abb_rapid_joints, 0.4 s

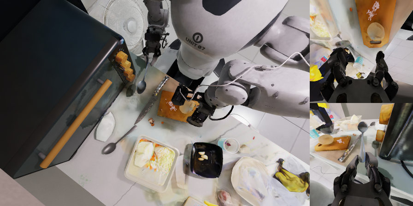R joints 18 37 -101 -140 -70 24 -32, 188 -158 61, 91 40 -13, 39 -92 -8, 19. L joints -55 -43 34 -138 -9 2 -66, 291 150 158, 25 -2 -97, -96 -16 -24, 90. Camera 448 53 771, -15 -10 -98, -56 83 0
T_ROB_R: MoveAbsJ [17.9,36.8,-100.6,-140.0,-70.1,24.3,-31.9], vmax, fine, tool0;
T_ROB_R: g_MoveTo 18.9;
T_ROB_L: MoveAbsJ [-54.7,-42.9,33.8,-137.8,-8.8,1.7,-65.9], vmax, fine, tool0;
T_ROB_L: g_MoveTo 89.8;

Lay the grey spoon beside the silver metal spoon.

T_ROB_R: MoveAbsJ [51.1,47.6,-115.1,-140.5,-75.7,24.7,-2.8], vmax, fine, tool0;
T_ROB_R: g_MoveTo 0.0;
T_ROB_L: g_MoveTo 89.5;
